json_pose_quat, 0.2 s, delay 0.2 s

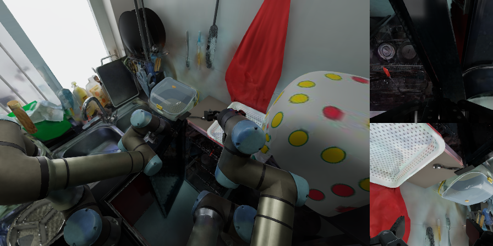R 376 -228 617, 85 1 -52, -1 100 1, 88. L 457 -22 374, 40 -41 -82, 71 71 0, 0. Camera -115 -70 1104, 66 -1 -75, -2 -100 0
{"right": {"position": [0.376, -0.228, 0.617], "rotation": [0.488, -0.004, 0.873, 0.006], "gripper": 0.088}, "left": {"position": [0.457, -0.022, 0.374], "rotation": [0.278, 0.363, 0.882, -0.117], "gripper": 0.000}}

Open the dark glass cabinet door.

{"left": {"position": [0.459, -0.012, 0.374], "rotation": [0.277, 0.364, 0.882, -0.116]}}
